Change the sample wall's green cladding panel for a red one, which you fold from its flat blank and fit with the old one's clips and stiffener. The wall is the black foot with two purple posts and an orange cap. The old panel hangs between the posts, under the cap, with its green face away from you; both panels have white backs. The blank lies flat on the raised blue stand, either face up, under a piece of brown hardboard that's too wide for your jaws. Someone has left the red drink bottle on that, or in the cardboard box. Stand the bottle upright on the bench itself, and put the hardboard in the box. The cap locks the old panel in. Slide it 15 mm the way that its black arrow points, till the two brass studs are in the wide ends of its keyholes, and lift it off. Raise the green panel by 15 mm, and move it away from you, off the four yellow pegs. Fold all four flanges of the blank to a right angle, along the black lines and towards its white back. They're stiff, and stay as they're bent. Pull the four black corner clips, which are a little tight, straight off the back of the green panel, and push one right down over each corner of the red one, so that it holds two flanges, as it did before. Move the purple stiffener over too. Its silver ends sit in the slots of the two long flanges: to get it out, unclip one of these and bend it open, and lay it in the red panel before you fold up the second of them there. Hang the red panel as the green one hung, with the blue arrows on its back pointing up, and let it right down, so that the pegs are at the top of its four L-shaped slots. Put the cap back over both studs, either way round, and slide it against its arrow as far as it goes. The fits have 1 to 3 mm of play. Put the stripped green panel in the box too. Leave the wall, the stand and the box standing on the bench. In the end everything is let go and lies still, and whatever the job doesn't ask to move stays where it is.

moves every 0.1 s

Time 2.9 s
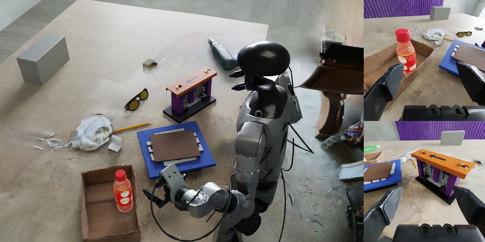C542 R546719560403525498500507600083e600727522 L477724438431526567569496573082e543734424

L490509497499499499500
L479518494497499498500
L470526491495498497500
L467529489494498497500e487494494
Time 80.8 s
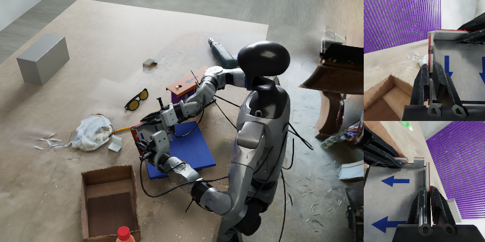C542 R465709487405525481469417546005e528695533 L460719474426499567566514574005e529715409

R499504505 L502496503
R499504505 L502496503
R499504505 L502496503
R499504505 L502496503
R500504505 L502496503501502501520
R500504505 L502496503501502501520
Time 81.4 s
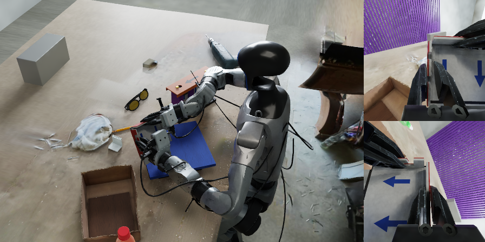C542 R465710487405526482468417546005e528695533 L461716475427495568567513573016e529715409

R499502504 L501501501500501500515
R499496501 L498512497497499497500
R499496501 L498512497497498497500
R499496501 L497512497497498497500
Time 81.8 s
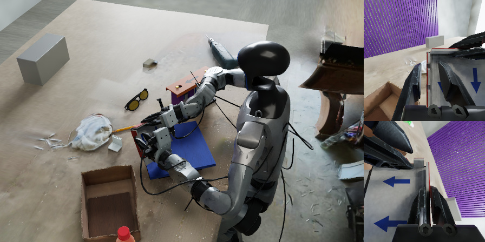C542 R465711488405527483468417545005e528696533 L462714476428492569568513572024e529714409

R499496501 L497512497497498497500
R499496501 L505513491497499497500
R499496501 L512514484497499497500
R499497501 L514511484497499498500
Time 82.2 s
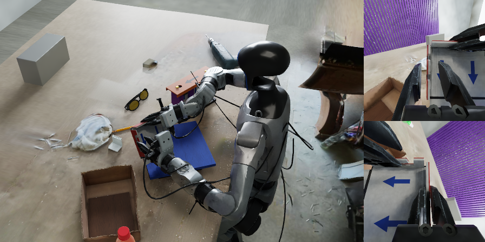C542 R465710488405526483469417546005e528696533 L465716473428494569568512572024e531713407

R499498501 L510505487
L506506491
L505509491497499498500
R509502502500491493496 L503510493497499498500
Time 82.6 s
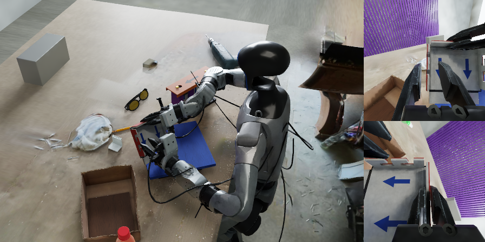C542 R465710488405527482467417546005e529695534 L467715470428493569568512572024e534711405

R518504504499482486496 L502510494497499497500
R523508506500476480496 L501511496497499497500
R527513497499473476496 L501512496496499497500
R527516495498473474496 L500512496496499497500
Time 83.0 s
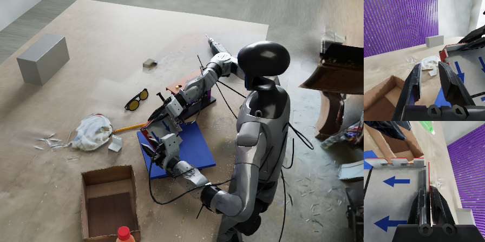C542 R473713492422547459439429534005e535688545 L468715470428492569568513572024e535711404

R524518501499475473496 L500512496496498497500
R522519504498476472496 L499512496497498497500
R520520507499478472496 L499512496497498497500
R520523509498479470496 L498512496497498497500
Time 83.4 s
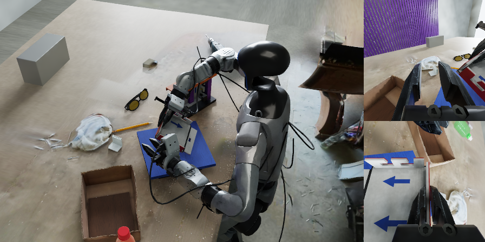C542 R481720493457568441412455514005e538686547 L468714470428492569568513572024e535710404

R520526511498480469496 L498512496496498497500
R522529510496481469496 L498512496496498497500
R524531511495482470496 L498512496496498497500
R523528510494485477496 L498513496496498497500
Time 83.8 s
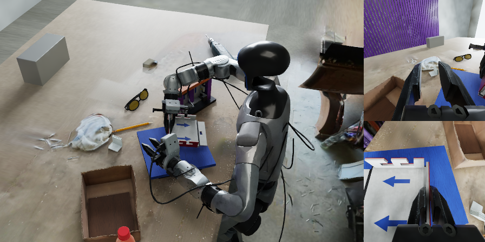C542 R488731496497574432401489492005e533691542 L468714469428492569567513573024e535710404

R521522509494488483496 L498513496496498497500
R518515504494490489496 L498513496496498497500
R516511500495492493496 L498513496496498498500
R509505499496496497496 L498512496496498498500
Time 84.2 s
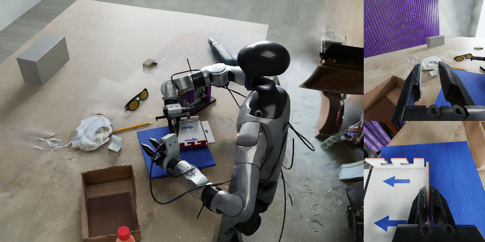C542 R494737497514570429402500480005e532696539 L468714469427492568567513573024e536710404

R505501499497498498496 L498511496497498498500
R502499499 L498510496497499498500
R502499499 L498510497497499498500
R502499499 L499510497497499498500
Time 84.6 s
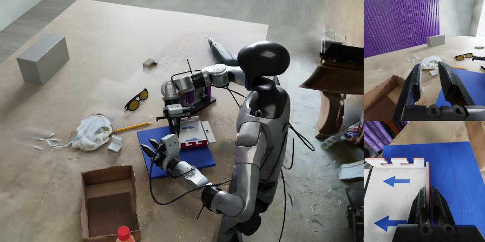C542 R494737497515569429402500479005e532697539 L468715469427492568567514573024e536710404

R502499498 L499509497498499498500
R501499498 L499509497498499498500
R501499499 L498508497498499498500
R501499499 L498509497497498498500
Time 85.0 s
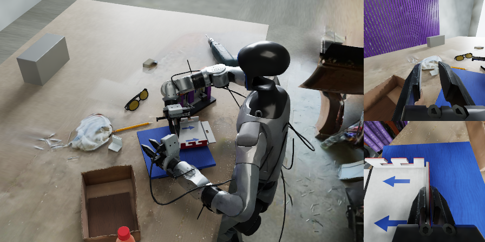C542 R494737497515569429402500479005e532697539 L468715469427492568567514573024e536710404

R502498499 L498509497497498498500
R502498498 L499509498497499498500
R502498498 L499509498497499498500
R501499499 L499509498497499498500
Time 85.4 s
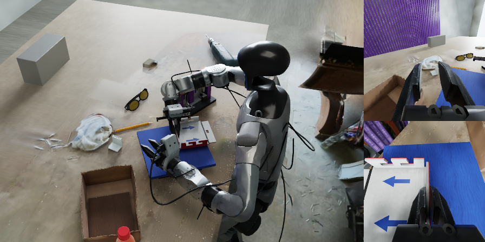C542 R494737497515569429402500478005e532697539 L468715469427492568566514574024e536710404

L499509498497499498500
L499509498497499498500
R501499499 L499509498497499498500
R501499499 L500507499
R501499499 L500505499
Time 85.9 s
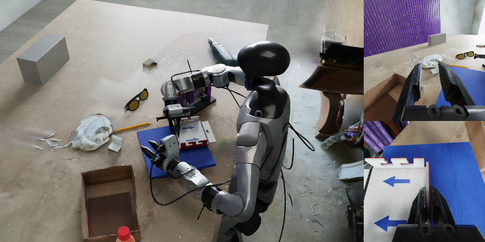C542 R494737497515569429402500479005e532697539 L468716468426494567566514574024e536710404

L500504499
R501499499 L500503500
R501499498 L500502500
R502499498 L500502500
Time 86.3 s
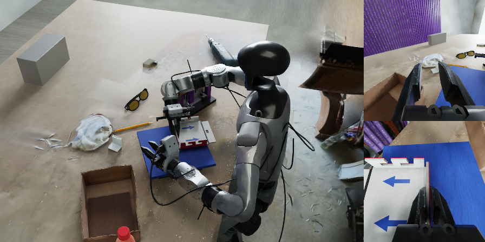C542 R494737497515569429402500479005e532697539 L468716468426494567566515574024e536710404

R501499498 L500502500
R501499499 L500502500
L500502500
R501499499 L500502500
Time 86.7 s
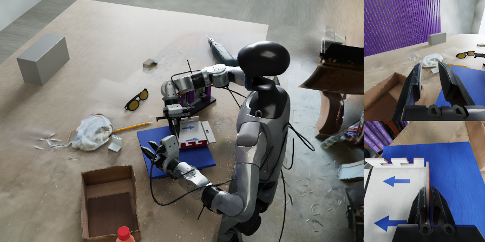C542 R494737497515569429402500479005e532697539 L468716468426495567566515574024e536710404

R502499499 L500502500
R502499498
R502499499
hold
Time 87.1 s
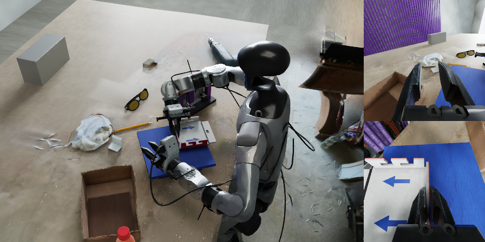C542 R494737497516569429402500479005e532697538 L468717468426495567566514574024e536710404

hold
hold
R500506500
R499513500500500498496
R499515500
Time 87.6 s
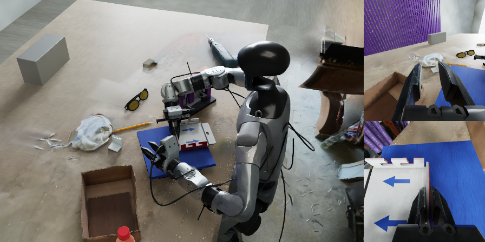C542 R494739496516567428402501479005e532698537 L468717468426495567566514574024e536710404

R499514501
R500509503
R501505502
R501503501
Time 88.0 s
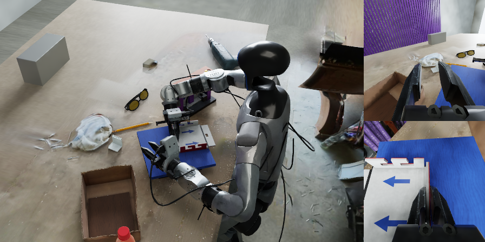C542 R494741497516567428402501479005e531700536 L468717468426495567566514574024e536710404

R501503501
R501503501
R502503501
R501503501
R501503501
R501503501
R501503500
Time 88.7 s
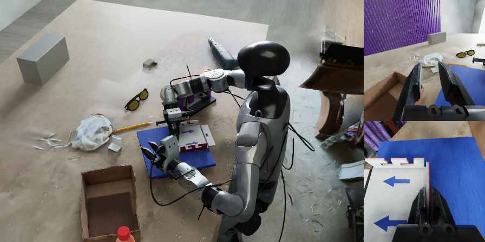C542 R494741497517567428402501478005e531700535 L468717468426495567566514574024e536710404

R501503501
R501503501
R501503501
R501503501
R501503501
R501503500
R501503500
R501503501
R501503501
R501503501
R501503501
R501503501
R501503501
R501503500
R501503501
R501503501501499499516
R501503501501500499516
R501502501501500499512
R501501501
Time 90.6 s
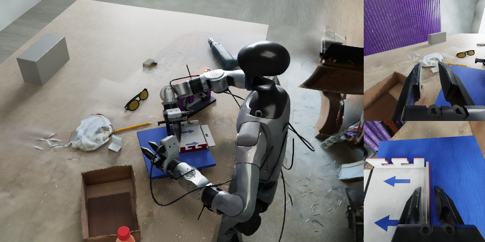C542 R494742497517567428402502479019e531700535 L468717468426495567566515574024e536710404

R501502500
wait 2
R501489501
R501476501501500501500
R500467507500501511500
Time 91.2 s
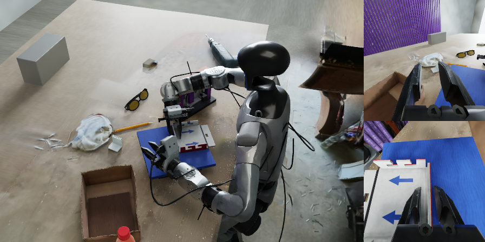C542 R494737499515569429402501479019e533697539 L468717468426495567566515574024e536710404

R499466511498503520500
R502473518499506528506 L502501508499504500500
R504479520500509532506 L504503516498508500500
R509484519502511534509 L506506521496511500500
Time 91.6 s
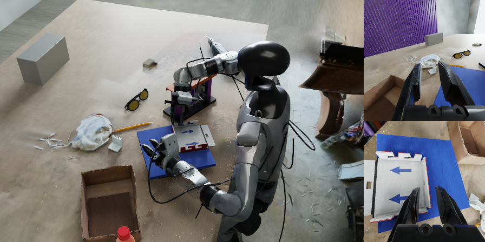C542 R495729509484570430405470491025e546691552 L468716472430495572570516569024e534711405

R509483519502512536506 L506509522495512499500
R511485523504516535506 L507510523494513499500
R511486523505517535500 L507510524494513499500
R512488524507519533507 L507509525494513499500
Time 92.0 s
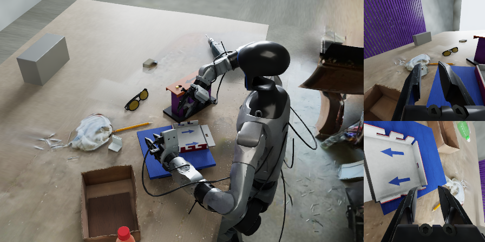C542 R499726519443559443424435509033e567685559 L471718480443499582580520556024e530712407

R513490524508519531506 L507510525494512499500
R515492525508519529506 L507511525494512499500
R516494528509520527500 L508511524495513499500
R519497532510522526500 L508511524494513499500
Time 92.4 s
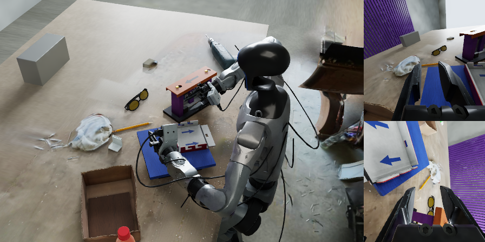C542 R504725528417542464450415517039e579680558 L473720489455503589587523544024e525714410

R521499536512523525500 L507510525494513499500
R525501542514525524500 L508510527494514499500
R528501547515527524500 L508510529494515499500
R529501550515525520500 L509512531492517499500
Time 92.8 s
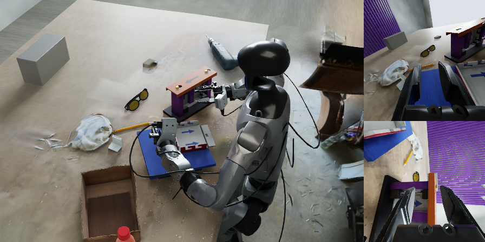C542 R513725545401515502486402513039e583682558 L477722500474508596594525523024e518716417

R528502550514523516500 L509513533492518500500
R523502545512518509500 L509513533492517500500e481508529
R520504537507515504500 L509513533492517499500
R515503528505510500500 L507510527493515500500
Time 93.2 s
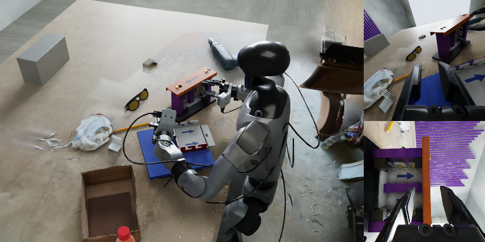C542 R519725559403500523500400502039e584685558 L480725512495516599596527500024e512718427

R512504523503507498500 L506508523494513500500
R508503513501504498500 L505508518495510500500
R506503506 L504504517496509500500
R505503502 L503501510498506500500
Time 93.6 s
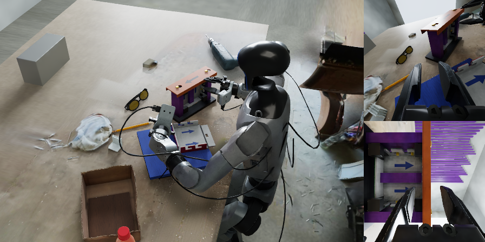C542 R520725563404500528500400501039e584684558 L482728519507522597596526487024e508718434

R505503501 L501499505
R505504501 L501497502
R505504501 L500496502
R504504500 L501495503
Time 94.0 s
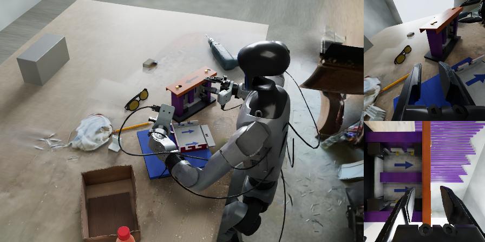C542 R520725563404500528500400501039e584684558 L482729519509523597596525486024e507717435

R504504500 L501495503
R504504500 L501495503
R504504500 L501495503
R504503500 L501495503
R504504500 L500495502
R504504500 L500495502
R504504500 L501495503
R504504500 L501494503
R504504500 L501494503
R503503500 L501494503
R503502500 L501494503
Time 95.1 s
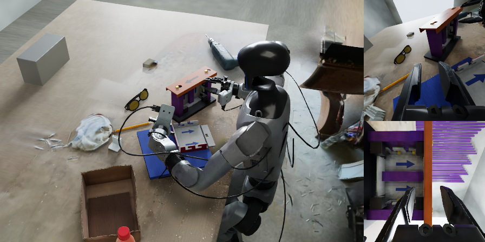C542 R521726563404501528499400501039e584684558 L482728519509523597596525486024e507717435

R502501500 L501494503
L501496502
L500498501
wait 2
R494499502501500501500
R487498504
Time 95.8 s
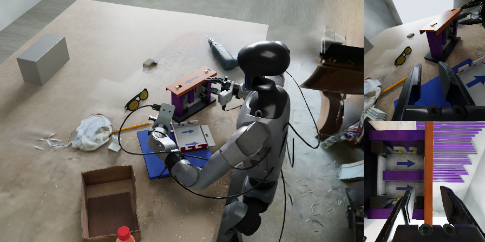C542 R520726564404501528499400501039e584684558 L482728519509522597595526485024e507717435

R482497506501500502496
R482497506
R485498505500500501494
R486498505
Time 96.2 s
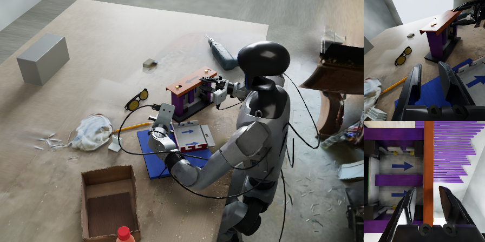C542 R515726565404500528500400500034e583686558 L482727520509522597595526485024e507717435

R491498503
R494498502
R497498501
R497498501
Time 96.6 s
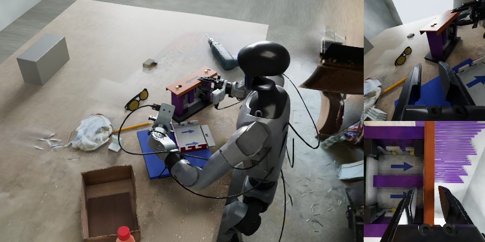C542 R514726566404500528500400500033e582686558 L482727520509522597595526485024e507717435

R497497500500500501467
R497497500500500501467
R497498500500500501481
R498500500500501500485
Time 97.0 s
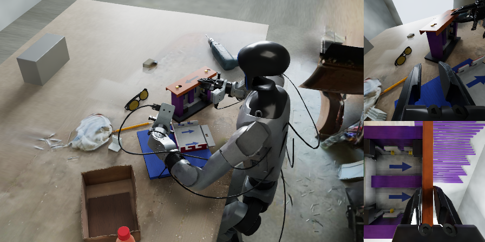C542 R514725566404499528500400500016e582686558 L482727520509522597595526485024e507717435

R498500500500501500485
R497499500500500500485
R495499497
R492499494
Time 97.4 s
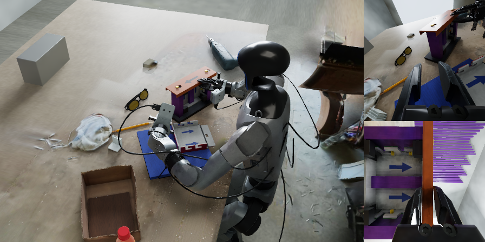C542 R513725565404500528500400500016e582687558 L482727520509522597595526485024e507717435

R490499492
R490499492
R493499495
R496499497
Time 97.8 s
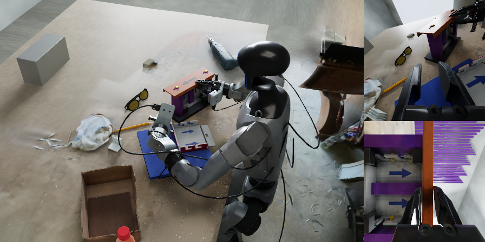C542 R511725563404500528500400500016e581688559 L482727520509522597595526485024e507717435

R497499499
R497499499
R497499499
R497500499
R497500499
R497499499
R497499499
R498499499
R497499499
R498499500
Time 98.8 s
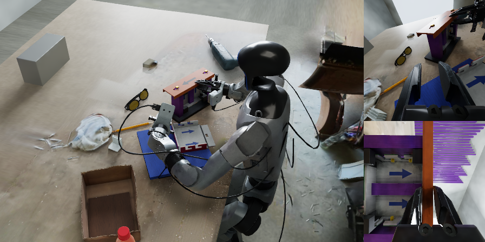C542 R511725563404500528500400500016e581688559 L482727520509522597595526485024e507717435

R498499500
R498499500
R498499500
R498499500
R498499500
R498499500
R498499500
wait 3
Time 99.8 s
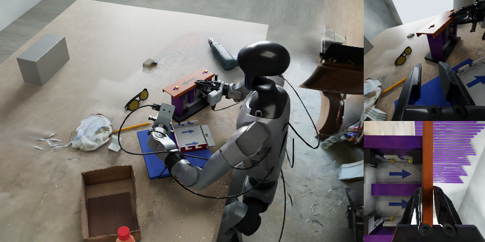C542 R511725563404500528500400500016e581688559 L482727520509522597595526485024e507717435

R500500501
R501500501
R501500501
hold
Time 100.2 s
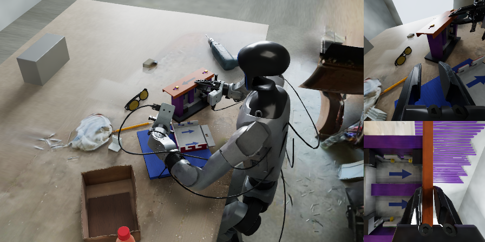C542 R511725563404500528500400500016e581688559 L482727520509522597595526485024e507717435

hold
hold
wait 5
R500498500
R501496500
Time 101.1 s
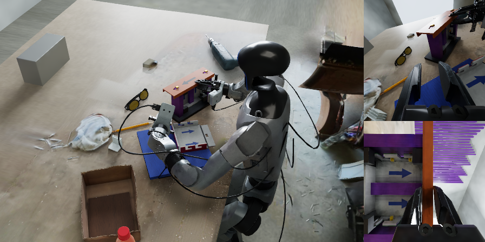C542 R511725564404500529500400499016e581688559 L482727520509522597595526485024e507717435

R501496500
R499496499
R498496500
R498495500
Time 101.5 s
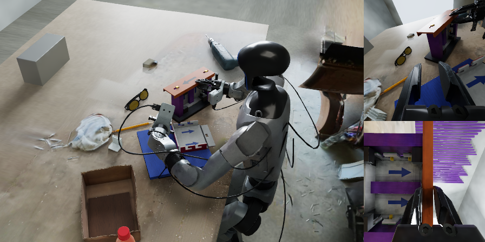C542 R512725564404501529499400500016e581687559 L482727520509522597595526485024e507717435

R498494500
R497493501
R498492500
R498490500
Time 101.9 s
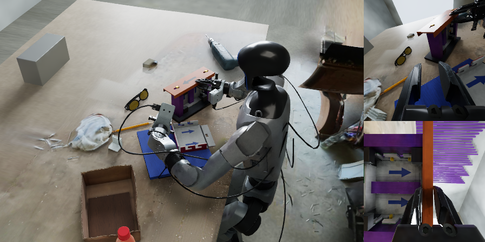C542 R512724564404502528498400501016e582686558 L482727520509522597595526485024e507717435

R498486499
R498484499
R498488499
R498493498
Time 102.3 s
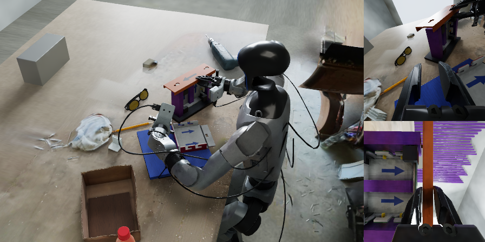C542 R512721564404501529499400499016e582684558 L482727520509522597595526485024e507717435

R497496498
R497496498
R497496498
R497496498
R498496499
R498496499
R498496499
R497496499
R498496499
R498496499
R498497499
R498497499
R498498499
R498498499
R498497499
R498498499
R498498499
R498497499
R498497499
R498498499
R498498499
R498498499
R498498499
R496484502499501502490
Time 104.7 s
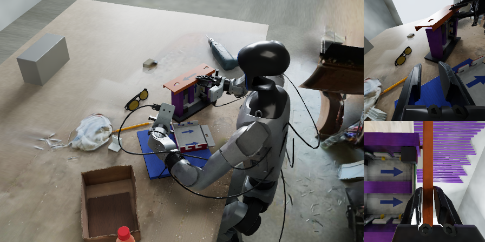C542 R512721564404500529499400500016e582684558 L482727520509522597595526485024e507717435

R494471505498503502490
R489471519489511503490
R484481531481517503490
R490493539474522500490
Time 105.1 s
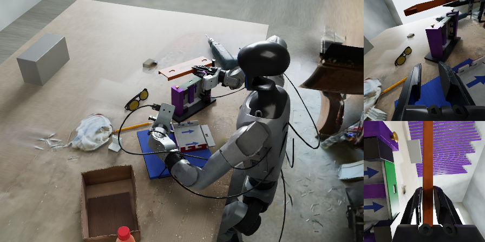C542 R507712571409503541503401513016e582678557 L482727520509522597595526485024e507717435

R498498541471524498490
R507502537470524496490
R510504535470524495490
R514507534471524494490
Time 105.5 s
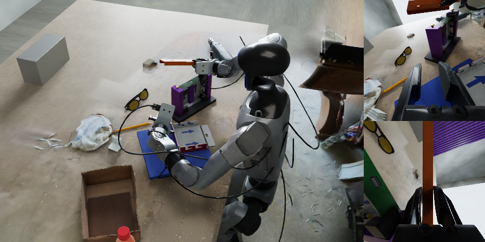C542 R509713583425526560506411546016e582676557 L482727520509522597595526485024e507717435

R517509533471525494490
R520511531471525495490
R522512531471526496490
R524515528471525497490
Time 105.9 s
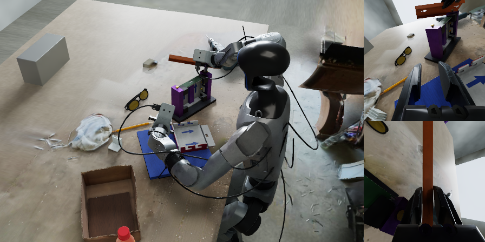C542 R515717594447554565517431570016e580675557 L482727520509522597595526485024e507717435

R525516527471525498490
R527518526471525500490
R528520525471526502490
R531522525471526505490
